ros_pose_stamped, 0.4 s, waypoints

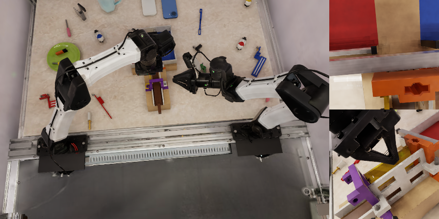R 211 -82 110, 26 92 -30, 78 -39 -48, 15. L 263 21 86, 14 1 -99, 0 -100 -1, 4. Camera -143 -11 912, 28 -2 -96, -8 -100 0
right_pose: {position: {x: 0.2110, y: -0.0825, z: 0.1102}, orientation: {x: -0.750, y: -0.299, z: -0.361, w: 0.466}}
right_gripper: {position: 0.0149}
left_pose: {position: {x: 0.2634, y: 0.0208, z: 0.0860}, orientation: {x: -0.998, y: -0.001, z: -0.069, w: 0.004}}
left_gripper: {position: 0.0035}

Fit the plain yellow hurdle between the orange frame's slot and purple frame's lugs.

right_gripper: {position: 0.0145}
left_pose: {position: {x: 0.2626, y: 0.0186, z: 0.0850}, orientation: {x: -0.997, y: -0.019, z: -0.069, w: 0.005}}
left_gripper: {position: 0.0000}
